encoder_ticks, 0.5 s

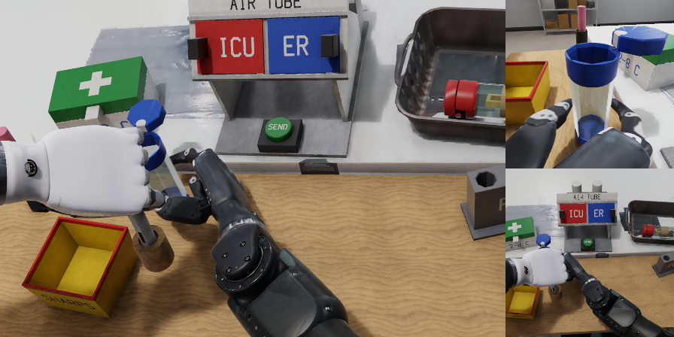R joints -40 5 44 34 14 12 -17, 491 170 36, 12 96 -25, 99 -13 0, 41, tips 8 88 167, 8 148 177, -5 102 119, -25 104 120, -43 106 119. L joints -65 55 -68 -33 49 -4 -40, 388 127 132, 43 14 -89, 27 -96 -2, 13, tips -17 91 164, -17 133 174, -2 100 118, 18 103 120, 36 106 119. Camera 18 -210 693, 58 31 -76, 22 -95 -22
1592,2100,2547,2435,2203,2186,1856,41,8,88,167,8,148,177,-5,102,119,-25,104,120,-43,106,119,1313,2673,1280,1675,2600,2002,1598,13,-17,91,164,-17,133,174,-2,100,118,18,103,120,36,106,119

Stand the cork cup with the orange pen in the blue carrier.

1592,2100,2547,2435,2203,2186,1856,0,8,88,167,8,148,177,-5,102,119,-25,104,120,-43,106,119,1167,2683,1320,1909,2492,1886,1616,0,-17,91,164,-17,133,174,-2,100,118,18,103,120,36,106,119
